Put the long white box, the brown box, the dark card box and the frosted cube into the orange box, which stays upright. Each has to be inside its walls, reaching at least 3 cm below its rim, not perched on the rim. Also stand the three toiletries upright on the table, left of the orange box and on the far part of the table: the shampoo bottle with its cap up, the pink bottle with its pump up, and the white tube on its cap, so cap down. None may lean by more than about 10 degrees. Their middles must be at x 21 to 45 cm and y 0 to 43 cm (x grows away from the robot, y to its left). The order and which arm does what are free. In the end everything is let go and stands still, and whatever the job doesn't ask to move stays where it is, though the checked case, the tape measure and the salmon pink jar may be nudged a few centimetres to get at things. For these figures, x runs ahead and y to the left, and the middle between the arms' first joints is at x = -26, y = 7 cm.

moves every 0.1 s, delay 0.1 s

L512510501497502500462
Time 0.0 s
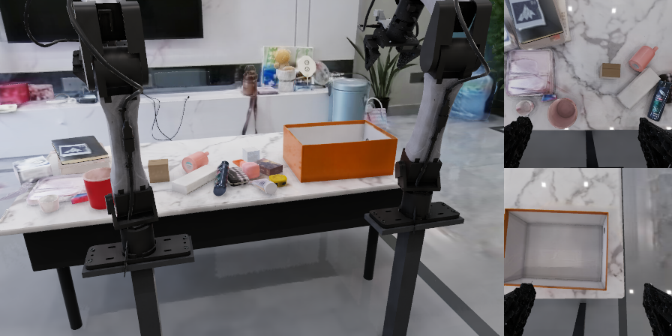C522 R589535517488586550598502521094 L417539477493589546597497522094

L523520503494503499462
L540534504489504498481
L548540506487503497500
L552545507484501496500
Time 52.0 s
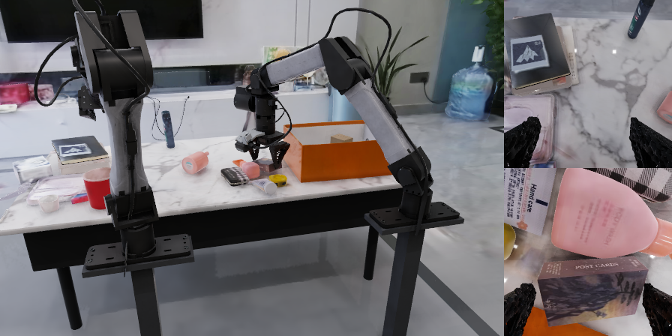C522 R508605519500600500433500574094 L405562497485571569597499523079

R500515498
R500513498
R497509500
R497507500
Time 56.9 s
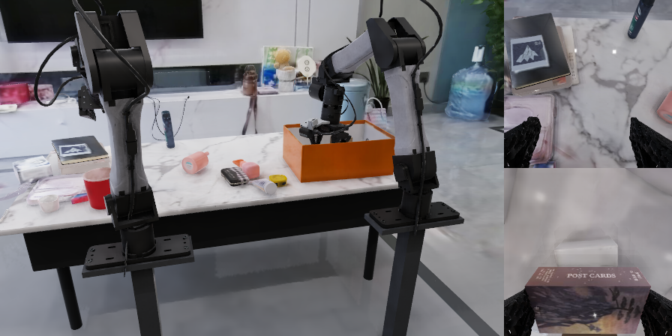C522 R554600525490599493442500581082 L405562497485571569597499523080

hold
hold
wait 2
R500500499499500499514
R500500499499500499513
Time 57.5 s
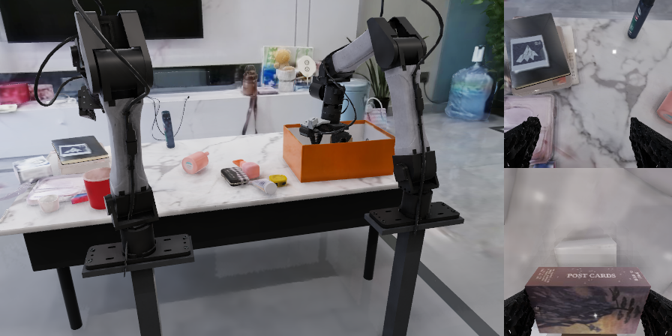C522 R554600525490599493442499582082 L405562497485571569597499523080

R500500499499500499512
hold
hold
hold
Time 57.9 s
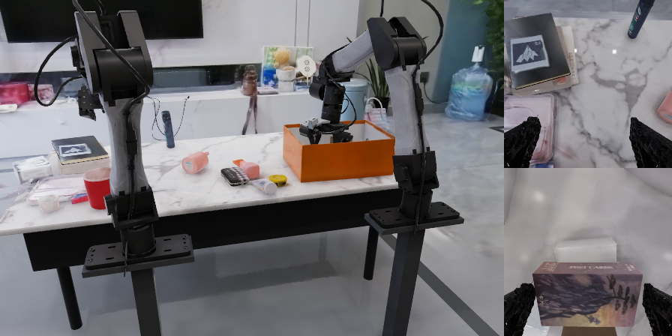C522 R554600525490599493442499582094 L405562497485571569597499523080

R500485498498506499500
R499471497497512500500
R492449494495523500500
R486434489492532500500
R471430483491540503500
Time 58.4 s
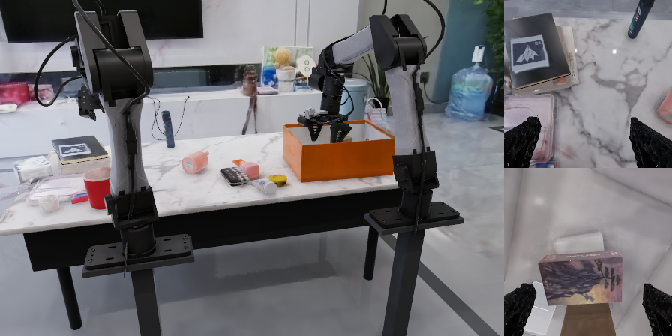C522 R553590527489599494453500588094 L405562497485571569597499523080

R459434476490544505500
R447453470487545506500
R441466471485546507500
R437482477482547507500
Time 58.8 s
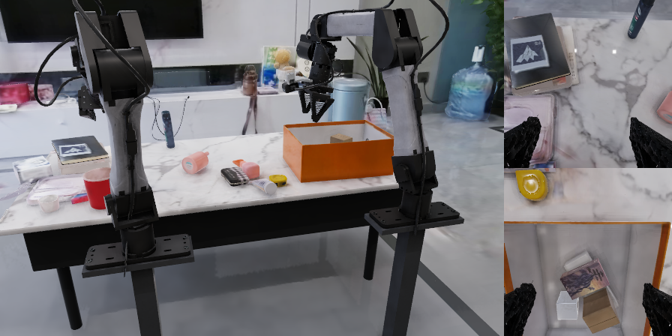C522 R539569524480598498488500599094 L405562497485571569597499523080

R434495482480547507500
R431511487477548505500
R428520489475548504500
R431534491473548500500
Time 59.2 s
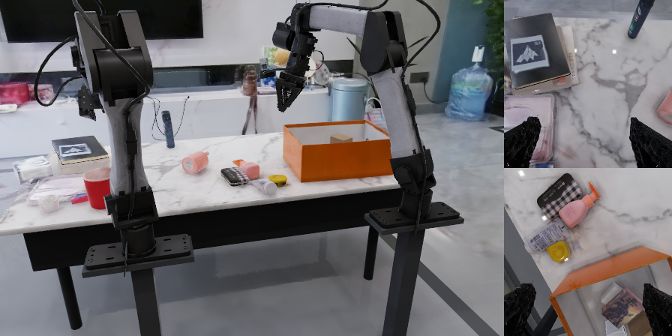C522 R519563517471595494528514595094 L405562497485571569597499523080

R434545494472548497500
R450558498473546492500
R463566501475543489500
R477560503480536489500
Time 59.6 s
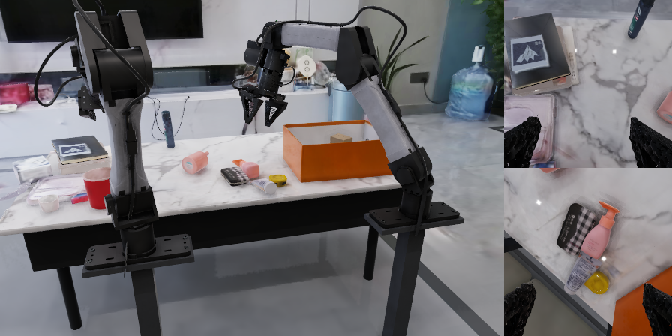C522 R503575513472594482566532568094 L405562497485571569597499523080

R483551506486529492500
R485534506492518496500
R487524505496511499500
R490520504498506500500
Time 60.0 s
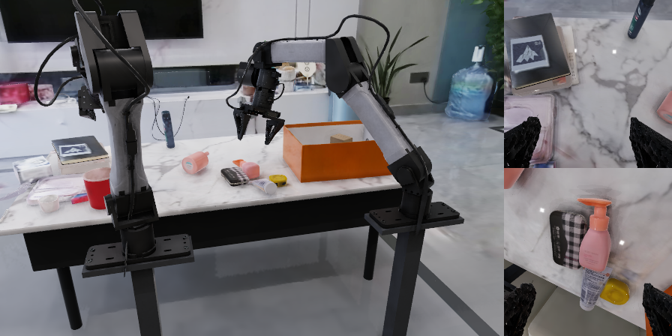C522 R501586513475594476584533544094 L405562497485571569597499523080

R490519504499503500500
R491519503
R492519502
R493517502
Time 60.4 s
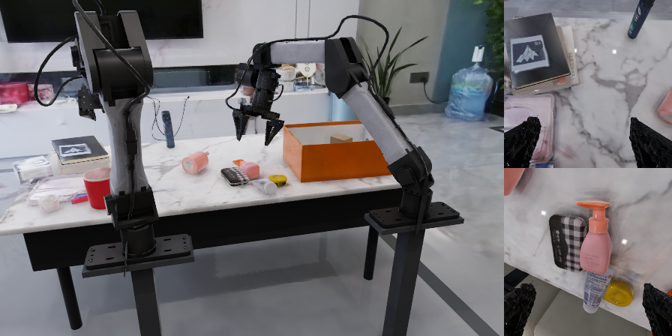C522 R500587514475594476585533540094 L405562497485571569597499523080

R495513501
R497507500
hold
hold
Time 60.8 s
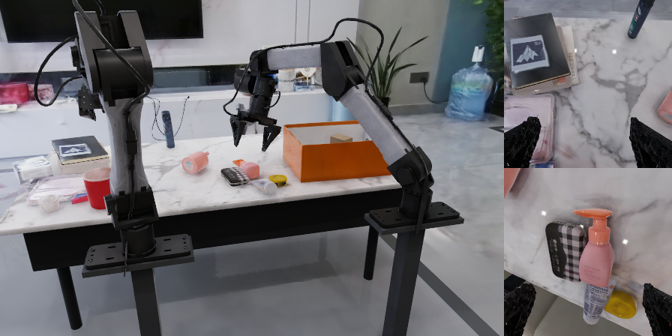C522 R498591514475594476585533540094 L405562497485571569597499523080

hold
hold
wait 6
R500508498497500498468
R499518497495500496468
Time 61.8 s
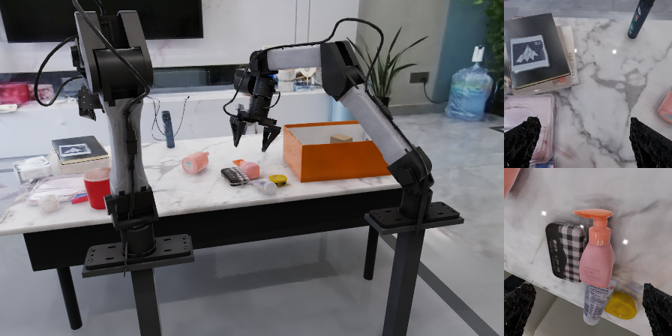C522 R498591514475594476585533540086 L405562497485571569597499523080

R499530495492500494483
R499537493490500492500
R499530493492500494500
R500519495495500496500
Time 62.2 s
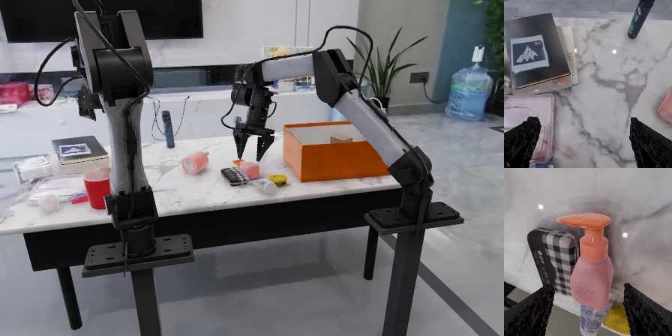C522 R497601513480593470587531538062 L405562497485571569597499523080

R499509498499500499500
R497507501
R497507501
R498505501
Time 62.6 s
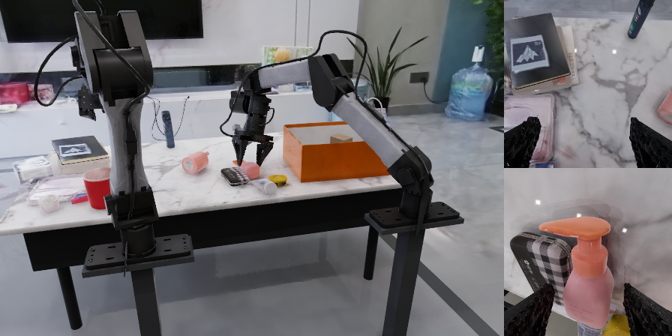C522 R497605512481593468587531538062 L405562497485571569597499523080

R498505501
R499505501
R499505501
R499505501
R500505501
R500504501
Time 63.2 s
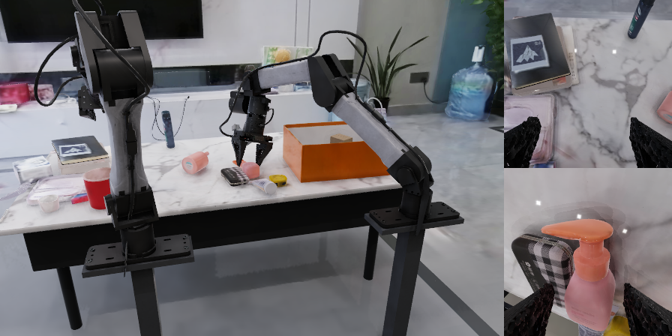C522 R496605512481593468587531538062 L405562497485571569597499523080

R500502501
hold
hold
hold
R500500501501500501460
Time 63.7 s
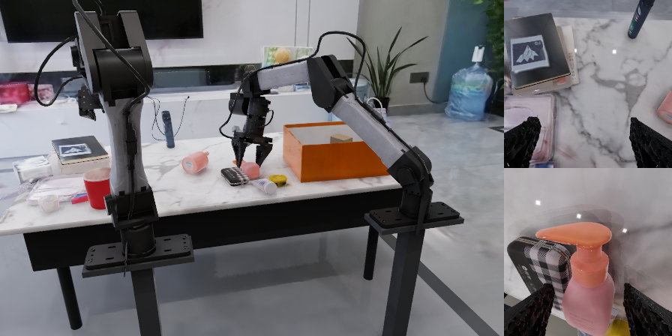C522 R496606512481593468587531538062 L405562497485571569597499523080

R500500501501500501460
R500499500500500501460
R501499501501500500460
R501499501501500500460
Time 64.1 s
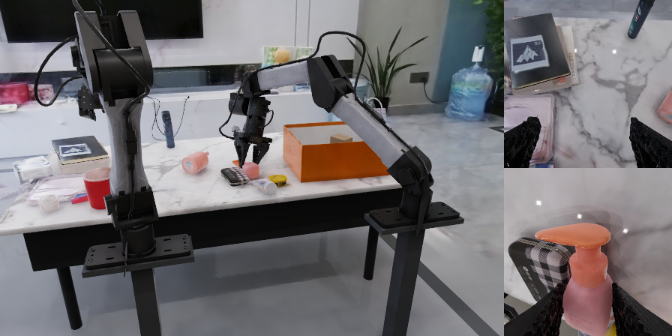C522 R496606512481593468587531538042 L405562497485571569597499523080

R502493502
R503486503
R505478504
R506470505
R506471503
R507479500
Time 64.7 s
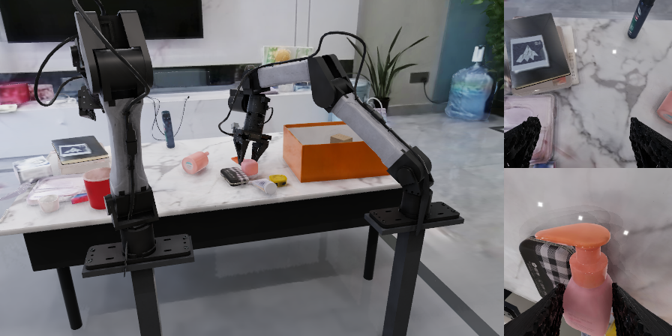C522 R495603513479593469587532538042 L405562497485571569597499523080

R510489498498499497490
R510491498498499497490
R509491499498499498490
R508491500
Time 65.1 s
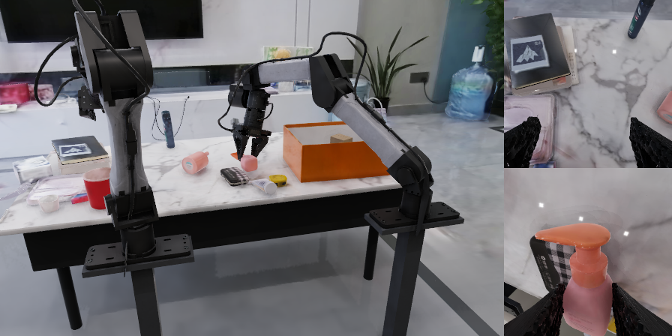C522 R495600513479593469587532538042 L405562497485571569597499523080

R507493500
R506497498
R504501497
R502503497
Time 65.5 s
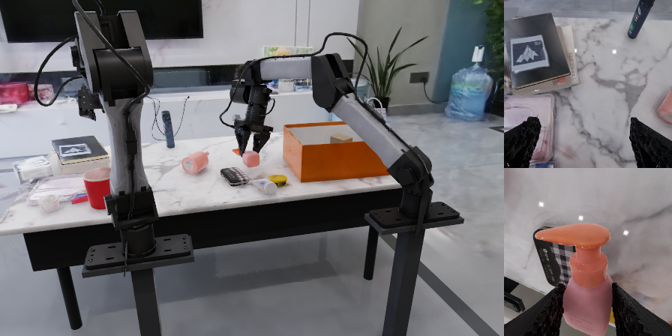C522 R497598514479593469586532539042 L405562497485571569597499523080

R501503499
hold
hold
hold
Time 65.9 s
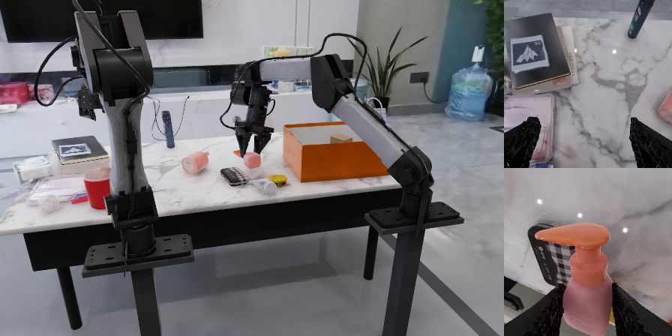C522 R497598513481593467587532539042 L405562497485571569597499523080

R495498516508503503490
R490496532514505507490
R478490556528508514490
R468480576541511521490
R460465583550512527490
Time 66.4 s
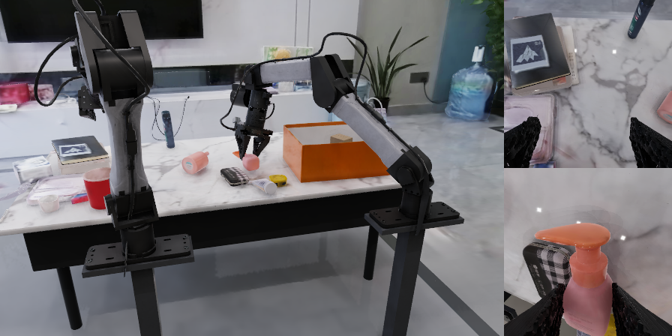C522 R496603519478595476587530540042 L405562497485571569597499523080

R451446587558512532490
R445436588563512534490
R444432583563512533490
R445427575563512532490
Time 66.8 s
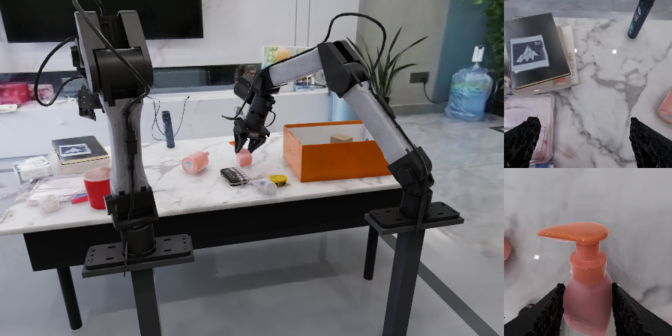C522 R490602536462591517585527545042 L405562497485571569597499523080

R447423569563512531490
R453422564562513530490
R458422561562514529490
R464438555559514526490
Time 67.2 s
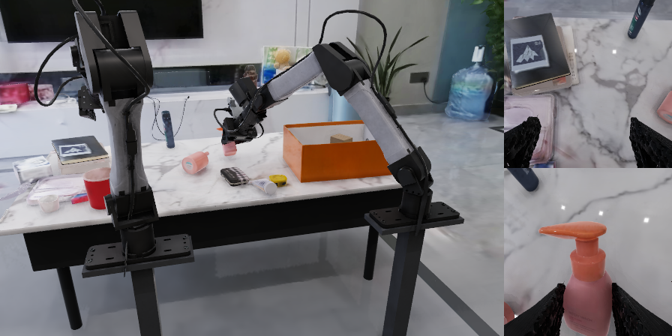C522 R478596551450564558584519551041 L405562497485571569597499523080

R473464546554514522490
R485482529542512517490
R494480516534510515490
R500500500500500500490
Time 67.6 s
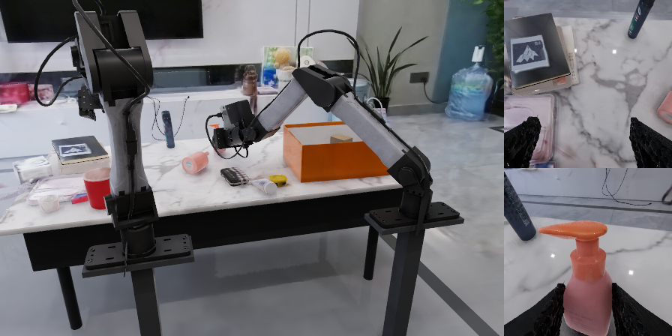C522 R471600562450533580586508551041 L405562497485571569597499523080

R500500500500500500490
R499499497497499500490
R498498496
R498498496
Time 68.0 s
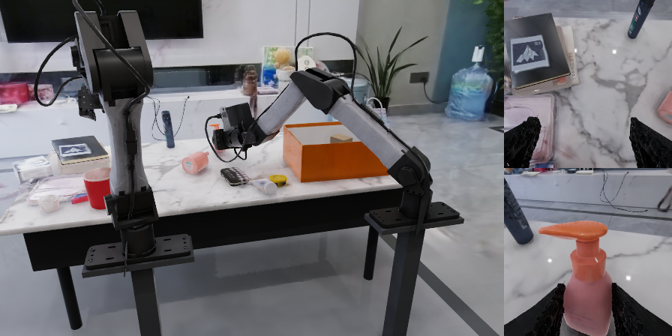C522 R470600563451530582586506550041 L405562497485571569597499523080

R499497495503499502490
R500496493507499503490
R501498492511499505490
R501499492514499506490
R500500493513500506490
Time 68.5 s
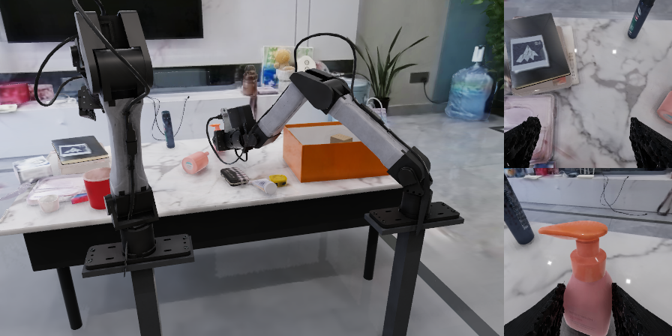C522 R471600562450526582586505551041 L405562497485571569597499523080

R499501494512500506490
R499501494508501505490
R500501494506501504490
R500501494504501503490
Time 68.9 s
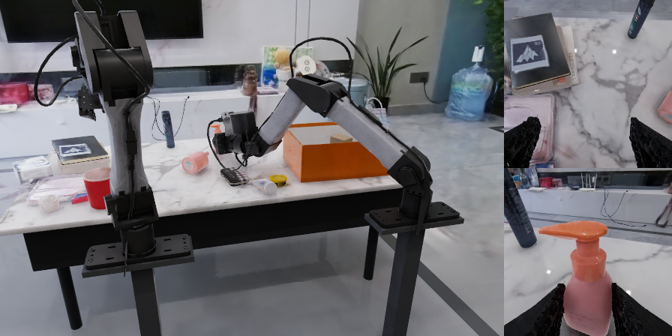C522 R471601562449519584585503552041 L405562497485571569597499523080

R501501494504501503490
R501501495503501503490
R500501495503501503490
R500501496503501503490
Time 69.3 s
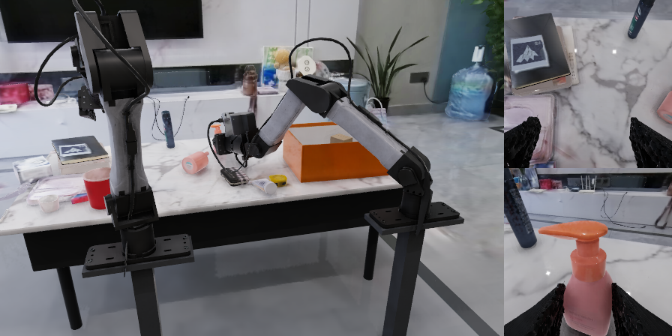C522 R471601562449517584586503552041 L405562497485571569597499523080

R500500497
R500500497
hold
hold
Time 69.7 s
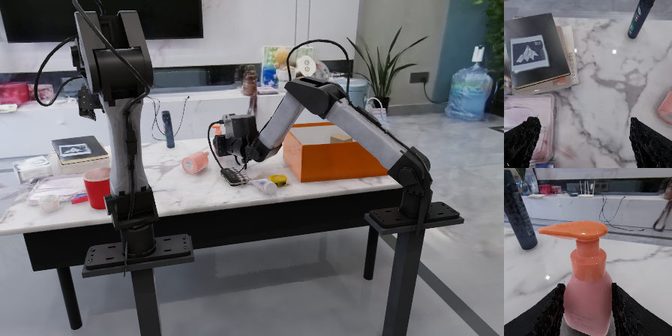C522 R471601561449514585586504551041 L405562497485571569597499523080

hold
hold
R499500500500499500521 L500500500500500500478
R499500500500499500521 L500500500500500500478
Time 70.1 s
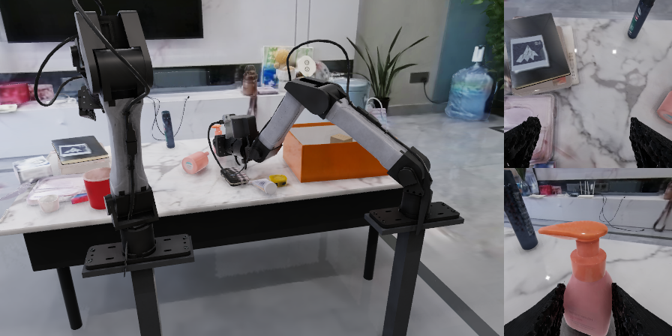C522 R471601561449514585586504551042 L405562497485571569597499523075

R499500500500499500519 L500500500500500500488
R499495501
R498490502
R498489502
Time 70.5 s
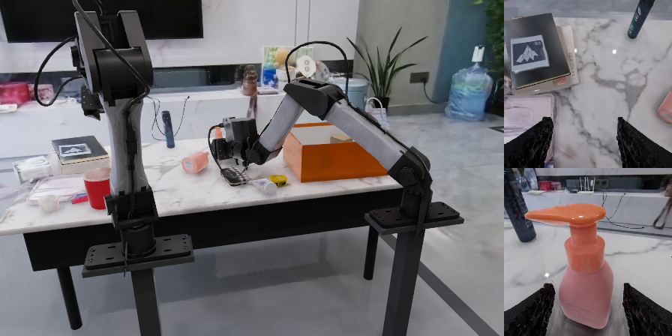C522 R472604560449516585586503551061 L405562497485571569597499523058

R502476495499499498500 L512503499500502502500
R507464488498499495500 L525506498499505505500
R517443477495499490500 L544511495498508508500
R523416472495498489500 L554510494498509510500
R536405470493497487500 L560512492495506507500
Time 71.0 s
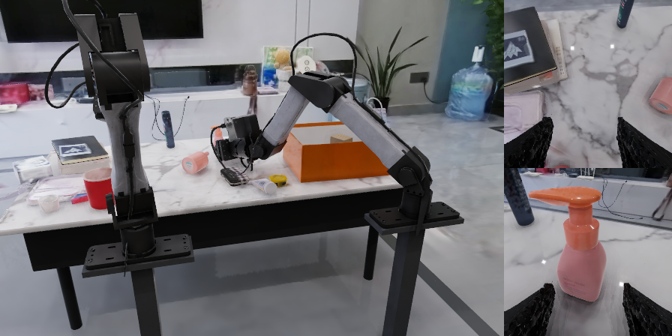C522 R476602555451527583586497552061 L416566497488573568599504514058

R549411471490497484500 L561515490491500503500
R567438473484496480500 L561521486485495498500
R579465475479496476500 L560528479479490495500
R592487480474497474500 L558530478475486493500
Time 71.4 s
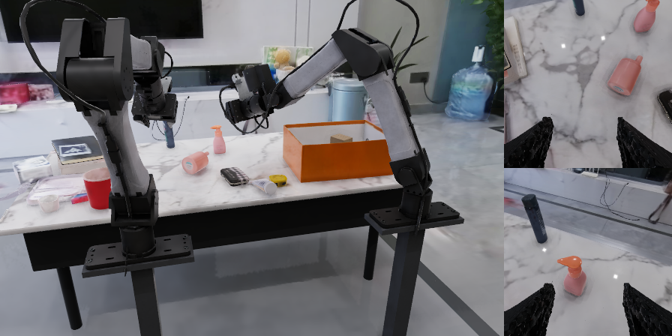C522 R488571547451537579582491556061 L441570495493577563600507503058

R597498480471497475500 L558527479474484493500
R596500476470497477500 L559525477473482492500
R594494474470496481500 L559525475472481493500
R591486473472497485500 L559526474471480493500
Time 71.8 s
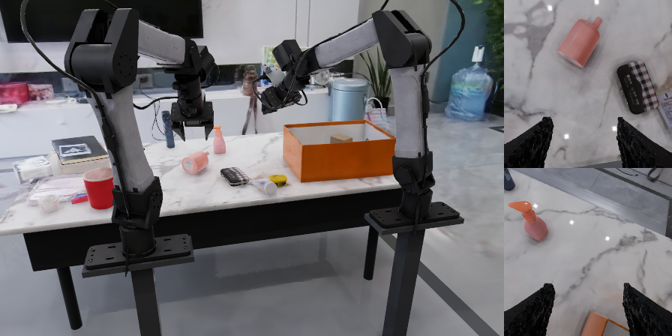C522 R518570546465567565580486558061 L464578492497590543600499508058

R590481472474498488500 L561527472471481494500
R589483469476501492500 L563527470471482494500
R588485467477503494500 L565526469471483495500
R580487467481505499500 L560524470472485496500
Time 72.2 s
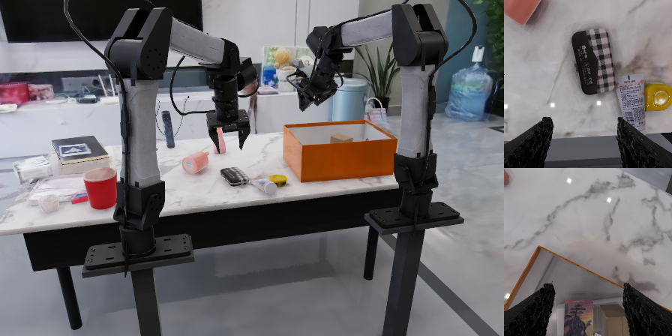C522 R548568544477585547581490557061 L487585489501598521598494521058

R571486470486507502500 L555522471474487498500
R555485473492507505500 L542520473478489500500
R542485477496507506500 L534518475480491501500
R523487480498504505500 L516513478484493503500
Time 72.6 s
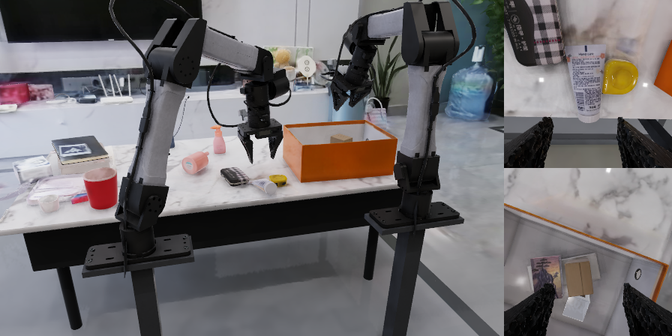C522 R572567540482591537587497549061 L507591486507600504595492531058

R509491482498501504500 L503508482487495504500
R500493485498499503500 L495505483490496505500
R499493486499499503500 L493504485491498505500
R499492487 L494505486492499505500
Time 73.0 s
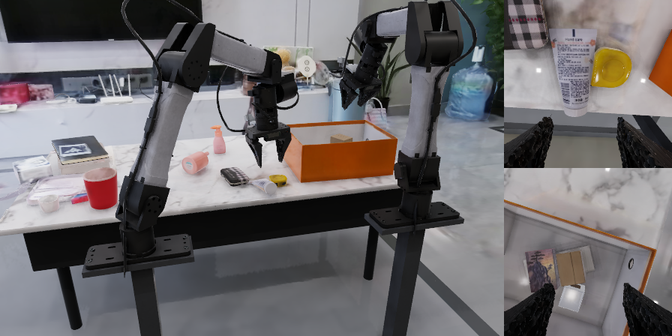C522 R576567538481591536589500546061 L511592484508600500593493535058

R500492488 L494505486492499505500
R500491490 L494505488493499504500
R501494493 L494505489494500504500
R502498497 L496502492496500502500
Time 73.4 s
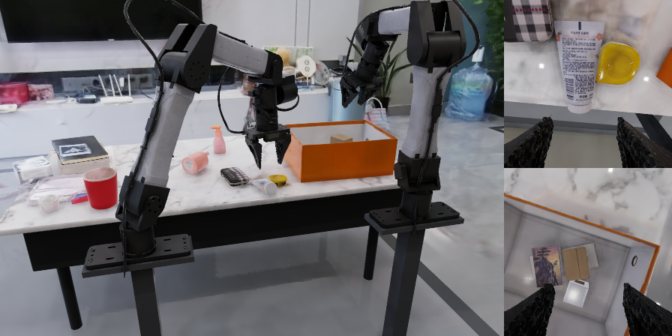C522 R575565536479591536588502547061 L510593482506600495593497536058

R502502499 L498501496
R501502501
R500502501
hold
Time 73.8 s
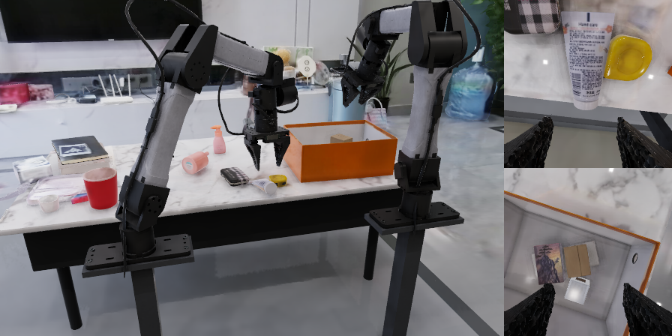C522 R576564535479591536588502547061 L509594481504600492593499536058

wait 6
L501515500
L502529499
L502541497
L503546497
L505536500
L506526503503500498500
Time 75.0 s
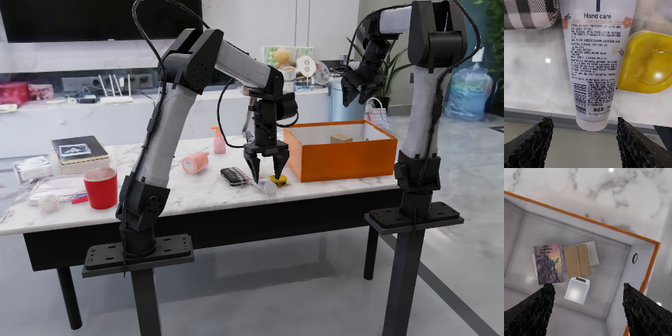C522 R576564535479591536588502547061 L508604478502599490593502536058

L506514505503500498500
L504510503
L501508502
L501507501
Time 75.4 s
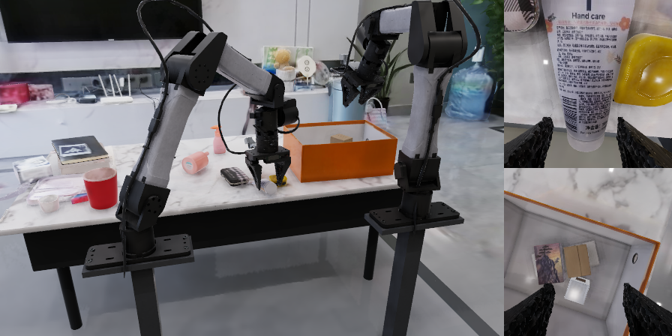C522 R576564535479591536588502547061 L510607479504600491593500535058

L500507500
L500507500
L499507500
L499505499
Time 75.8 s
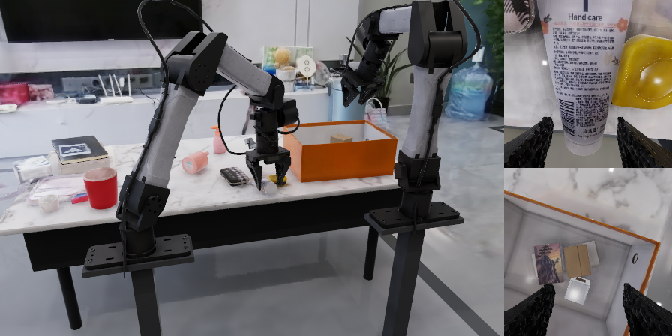C522 R576564535479591536588502547061 L510608479504600492593499536058

L500503500
hold
hold
hold
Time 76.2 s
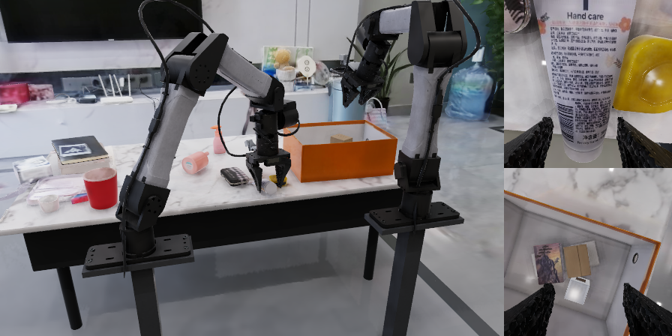C522 R576564535479591535588502547061 L510609479504600492593499536058

hold
L499500499500500500460
L499500499500500500460
L499499500500500500463
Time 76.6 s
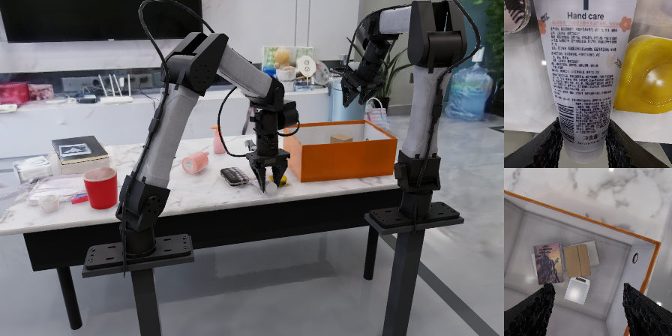C522 R576564535479591535588502547061 L510609479504600492593499536035

L499499500500500500470
L499499500500500500470
L499499500500500500470
L499486500
L499473500
L490453499500498500490
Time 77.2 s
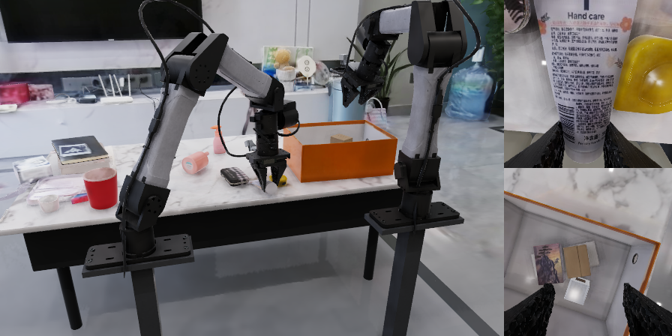C522 R576564535479591536588502547061 L510609479504600492593499536032

L482434499500496500490
L456443494501493500490
L433456489501491500490
L414484485500495501490
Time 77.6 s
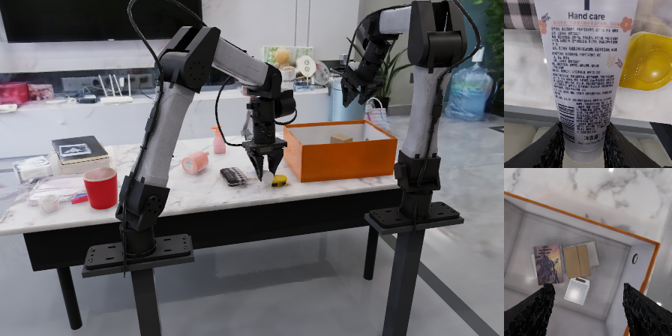C522 R576564535479591536588502547061 L505599478504600492592500539032

L413508484499502501490
L432521490501508500490
L451524499505511497490
L476516511510511495490
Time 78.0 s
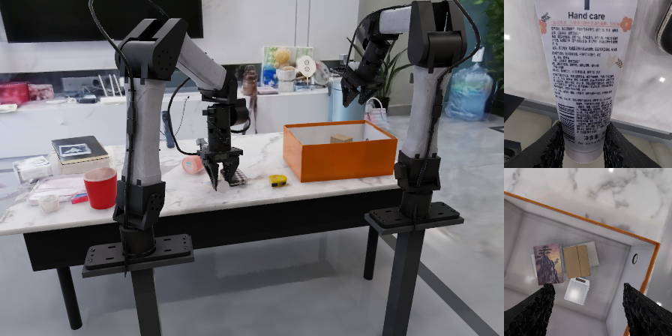C522 R576564535479591536588502547061 L477605469500598483589508544032

L490510518512510494490
L496503517510507496490
L498501514507505497490
L498499511506504498490
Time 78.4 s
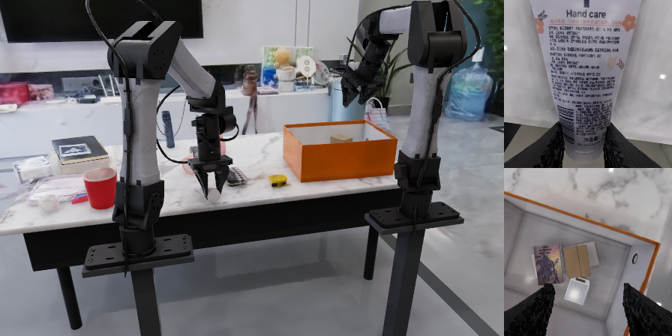C522 R576564535479591536588502547061 L473609469503599487592503538032

L498499510506503499490
L497499510505502499490
L497499510505502499490
L498499510505502499490
L498499510505502499490
L497499510505502499490
L497499510505502499490
L498499510505502499490
L498499510505502499490
L498499510505502499490
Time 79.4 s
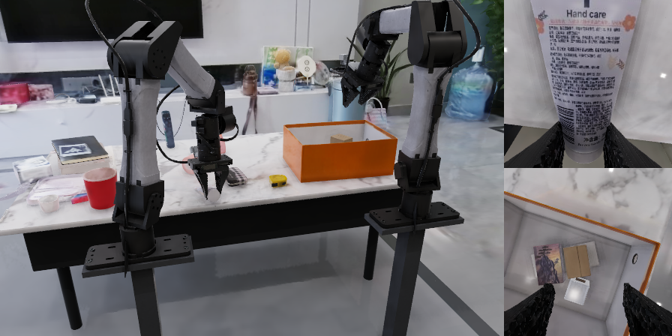C522 R576564535479591536588502547061 L473609469503599487593502537032

L498499510505501499540
L498499510505501499540
L498498510505501499532
L498495506503501500500
